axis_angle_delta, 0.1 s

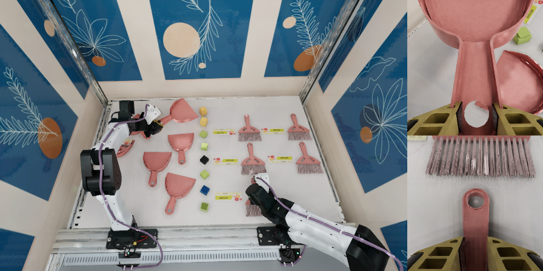R 189 -224 22, 69 0 -73, 2 -100 2, 17. L 476 211 134, 46 -63 -63, -83 -56 -6, 23. Camera -140 6 974, 55 0 -84, -2 -100 -1

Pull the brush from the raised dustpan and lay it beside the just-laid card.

right position: 0.7 0.0 0.1; rotation: 0.41 -0.81 -0.42 3.6; gripper: 0.0
left position: 4.7 1.0 -2.0; rotation: -0.03 0.62 -0.78 8.8; gripper: 0.0
